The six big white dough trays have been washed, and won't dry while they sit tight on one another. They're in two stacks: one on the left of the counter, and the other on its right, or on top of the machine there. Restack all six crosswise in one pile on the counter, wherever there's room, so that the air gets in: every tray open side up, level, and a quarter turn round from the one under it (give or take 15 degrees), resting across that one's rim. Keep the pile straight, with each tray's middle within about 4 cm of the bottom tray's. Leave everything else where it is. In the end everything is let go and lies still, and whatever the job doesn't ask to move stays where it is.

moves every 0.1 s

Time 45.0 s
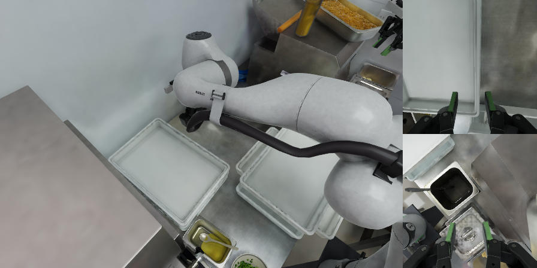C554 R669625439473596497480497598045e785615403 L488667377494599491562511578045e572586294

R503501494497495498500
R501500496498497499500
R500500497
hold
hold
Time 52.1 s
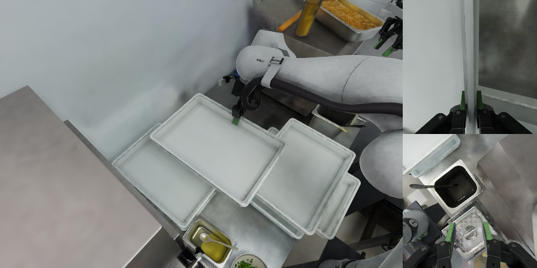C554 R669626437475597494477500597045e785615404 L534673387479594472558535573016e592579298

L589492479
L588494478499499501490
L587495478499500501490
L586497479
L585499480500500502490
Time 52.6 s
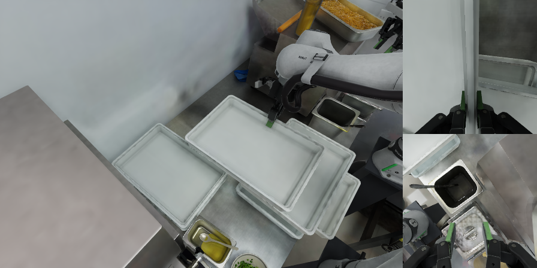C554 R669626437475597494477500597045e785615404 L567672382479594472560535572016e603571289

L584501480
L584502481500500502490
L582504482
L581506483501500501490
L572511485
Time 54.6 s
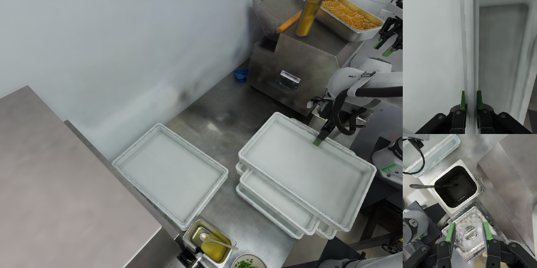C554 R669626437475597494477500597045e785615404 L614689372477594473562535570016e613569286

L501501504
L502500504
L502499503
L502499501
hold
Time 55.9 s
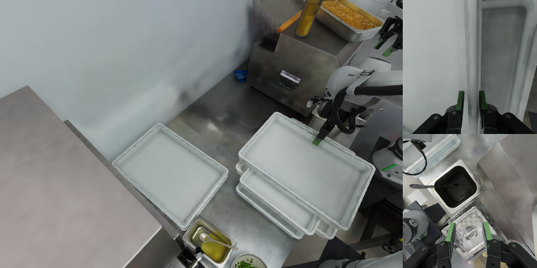C554 R669626437475597494477500597045e785615404 L614689373476593472561537570031e613569287

L501503499500500499519
L504493501500500499509
L505482503
L502465505
L500451507501500498500
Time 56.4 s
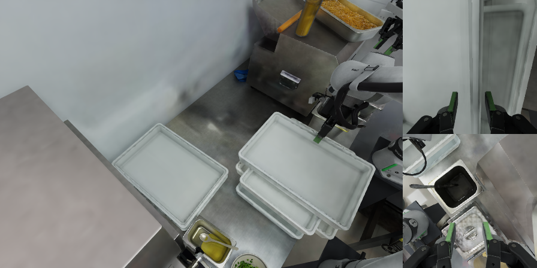C554 R669626437475597494477500597045e785615404 L614684375475593472560538570045e613569286

L483451506502500497500
L468457504503500495500
L443471502503500493500
L425481499503500492500
L414490498504499492500
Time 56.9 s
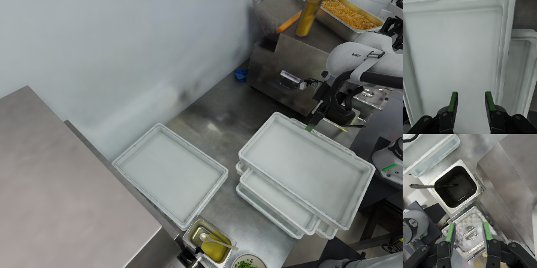C554 R669626437475597494477500597045e785615404 L596669377476594474560535572045e612567280

L412496499505500492500
L413500501506500492500
L415502502507501492500
L415504503507501492500
L414506506507501492500
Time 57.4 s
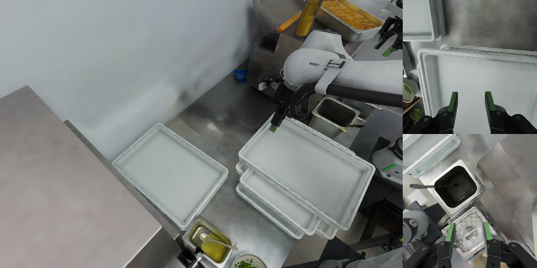C554 R669626437475597494477500597045e785615404 L561667375481596478560529575045e605567279

L413510508507501492500
L412514510507501492500
L411518511507501493500
L409520512507500493500
L408521512507500494500
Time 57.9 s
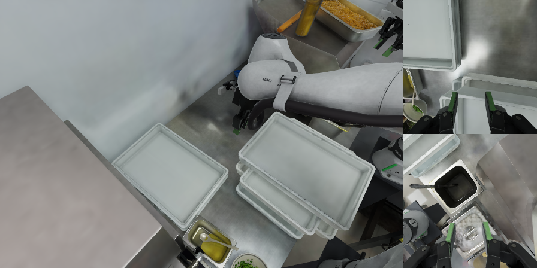C554 R669626437475597494477500597045e785615404 L528669374487598483560522577045e594571284

L407522513507501494500
L408522513507501494500
L409522514507501494500
L420521514507501495500
L430519513506501496500
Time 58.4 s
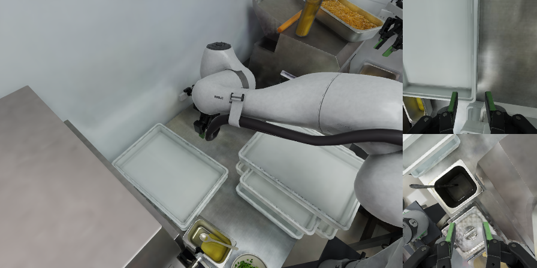C554 R669626437475597494477500597045e785615404 L497674374491599488560515579045e580580293

L454515512504501496500
L474509512503502497500
L489505511502502497500
L495503509502502498500
L497502506503502498500
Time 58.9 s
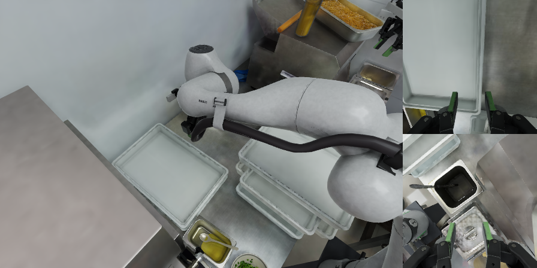C554 R669626437475597494477500597045e785615404 L488676376492599489560513579045e574586296

L498503505503501498500
L497504503
L497504501
L497503500
L497502500
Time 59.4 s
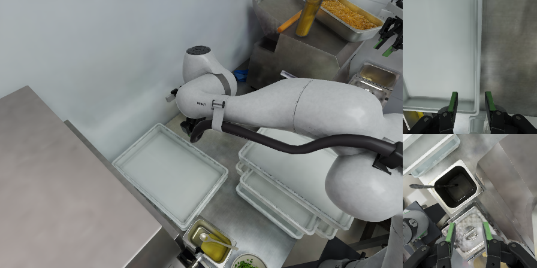C554 R669626437475597494477500597045e785615404 L488677377494599491561511579045e573587297

hold
hold
hold
hold
hold
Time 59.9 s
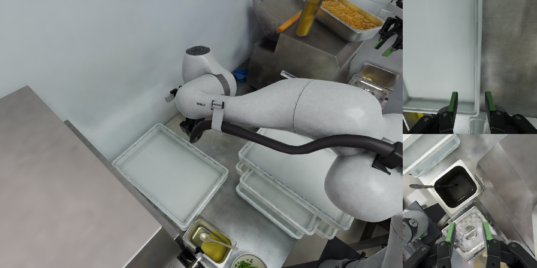C554 R669626437475597494477500597045e785615404 L487677377494599492561510579045e573587297

hold
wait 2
L498513503496500503500
L494526508492500506500
L489547514486500510500
L484562520482499514500
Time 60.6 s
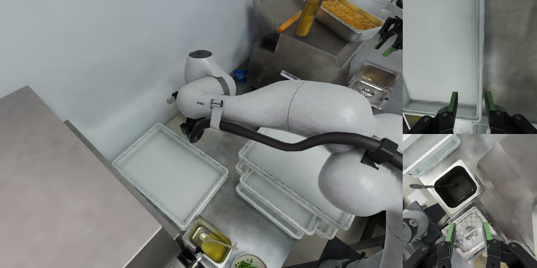C554 R669626437475597494477500597045e785615404 L487685378490598485562518577045e572592301

L483572521484499514500
L483577519486499513500
L482568510491498509500
L481557502495498507500
L482538498497498506500
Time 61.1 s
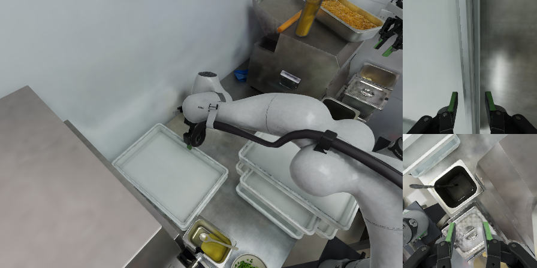C554 R669626437475597494477500597045e785615404 L484713382482594473560533573045e569608313

L484523497498498505500
L488510499499498504500
L491503500499498504500
L493499501499498504500
L494498501499498504500
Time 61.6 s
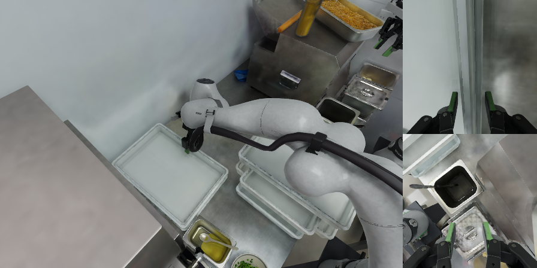C554 R669626437475597494477500597045e785615404 L482718381481594472559534573045e568612314

L495498501499499503500
L495498500499499503500
L495498500499499503460
L496498501499499503460
L498499501500499502460
L499500500500499501468
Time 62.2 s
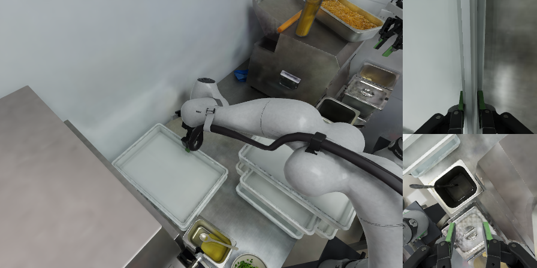C554 R669626437475597494477500597045e785615404 L481717381478593471558536573019e568613314

L500500500500499500479
L501501500500500500484
L501501500500500500484
L501501500500500500484
L501500500
L501498500
L501494500
L501489500
L501482500
L501474500
L501466500
L501458499
L502461497
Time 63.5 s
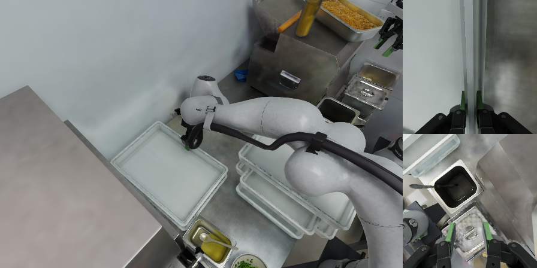C554 R669626437475597494477500597045e785615404 L480714383477593472557536574017e568612314

L503466496
L504473494
L505479493
L505483494
L504488496
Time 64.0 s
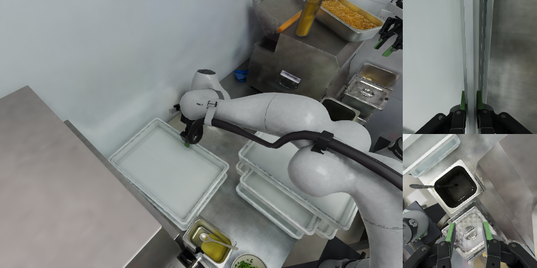C554 R669626437475597494477500597045e785615404 L480707382478593472556536574017e569609313

L503494497
L503500497
L502503498
L501503499
hold
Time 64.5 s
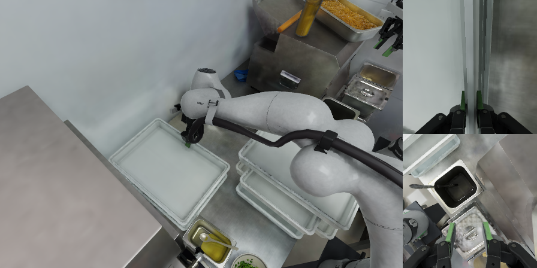C554 R669626437475597494477500597045e785615404 L481706381478593471558536573017e569608312

hold
L498499502
L498499502
L498500502
L498500501
L498501501
hold
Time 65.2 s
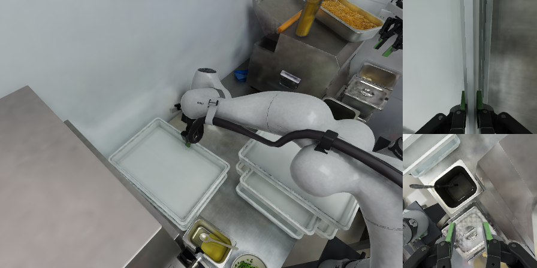C554 R669626437475597494477500597045e785615404 L481706381478593471558536573017e569607312

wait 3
L500492499
L500483499
L505467497500502500490
L510454495500503500490
L522439489499506499490
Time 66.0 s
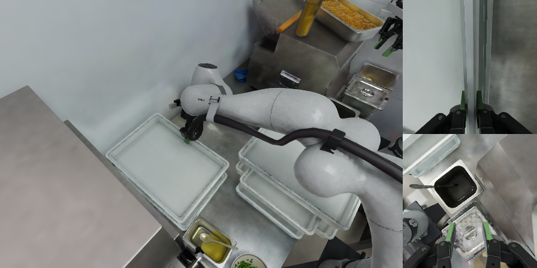C554 R669626437475597494477500597045e785615404 L480699382477594474559535573017e571603310

L533430483498509499490
L547427480497510499490
L557427478497509499490
L566433483497502500490
L571439490497496500490
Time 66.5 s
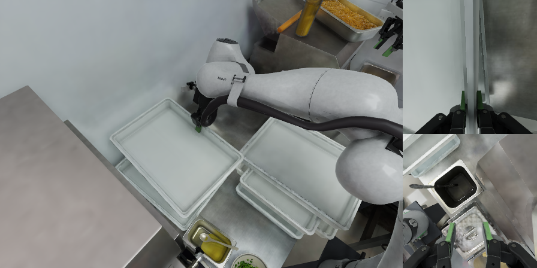C554 R669626437475597494477500597045e785615404 L496673379476594476566534568017e582586301

L572452501497485501490
L570462510497476501490
L563475515498469501490
L556483518498466501490
L547489517498464501490
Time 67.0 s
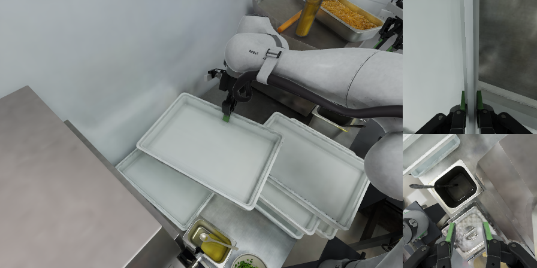C554 R669626437475597494477500597045e785615404 L521660382485594469544534583017e590580299

L542492516498463501490
L538496514498463501490
L537498511498463501490
L537500507497463501490
L537500503497463501490
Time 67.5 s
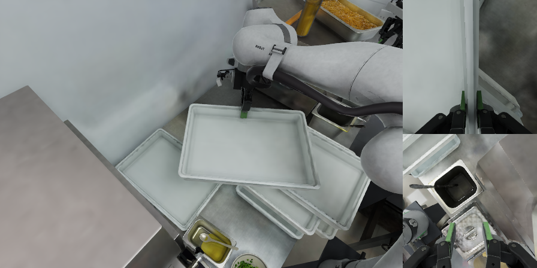C554 R669626437475597494477500597045e785615404 L537659384500594466505534594017e592581301

L537501498497463501490
L538501493497463501490
L541502486497463500490
L545501479496463500490
L548502474497464500490
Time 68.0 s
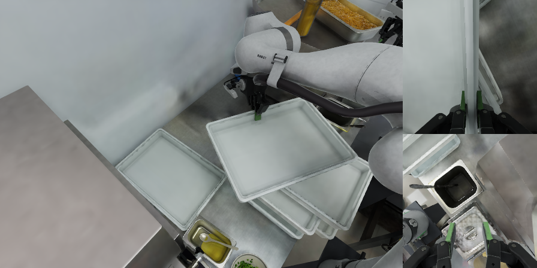C554 R669626437475597494477500597045e785615404 L550661382514594468465535587017e594579299

L549503471498464500490
L548508471499466500490
L546512470499468500490
L539522473499474500490
L533530478499480500490
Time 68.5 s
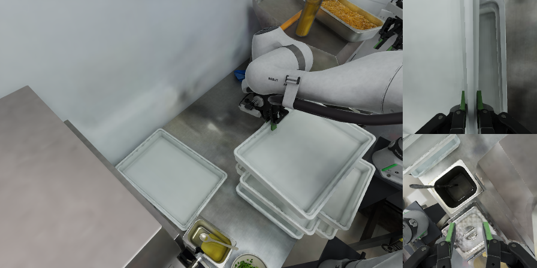C554 R669626437475597494477500597045e785615404 L563666373525593474437536569017e598571288

L524531485499486500490
L517530491499491500490
L511522497499494500490
L508514500499495500490
L507506503499496500490
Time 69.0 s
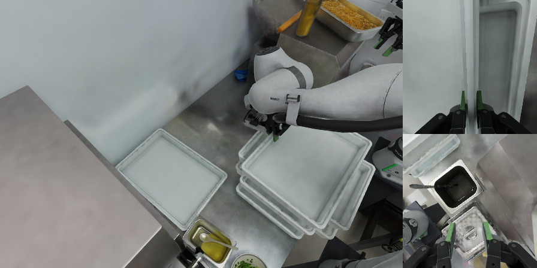C554 R669626437475597494477500597045e785615404 L567677369526593476432536564017e600570286

L506501504500496500490
L506498505500497500490
L506497505499497500490
L506497505499497500490
L506497505499497500490
